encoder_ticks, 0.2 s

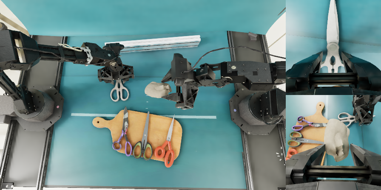R joints -7 -16 34 12 27 -14, 32 -62 219, 0 71 -70, 100 -1 -1, 53. L joints 23 17 25 -2 49 -73, 136 131 12, -3 1 -100, 12 -99 -1, 41. Camera -168 2 806, 29 1 -96, 2 -100 -1
1974,1866,2438,2188,2356,1885,53,2312,2239,2337,2027,2601,1222,41

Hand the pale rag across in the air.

1974,1866,2438,2188,2355,1885,14,2313,2204,2327,2025,2636,1234,41
